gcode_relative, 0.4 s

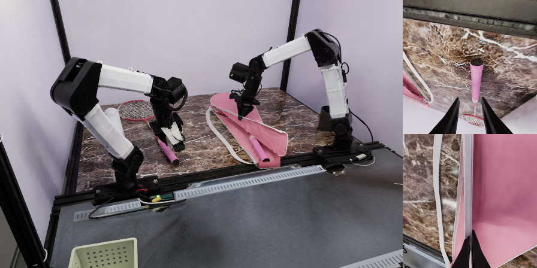R 286 -103 65, 4 25 -97, 17 -96 -24, 1. L 135 229 88, 23 -20 -95, -15 96 -24, 38. Camera -764 375 618, 84 -24 -49, -28 -96 0

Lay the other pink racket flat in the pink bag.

T1 G91 G1 X0.0 Y0.0 Z0.0 A0.0 B0.0 C0.0 S0.0
T2 G91 G1 X0.0 Y-0.6 Z0.7 A-0.1 B0.1 C0.0 S39.3
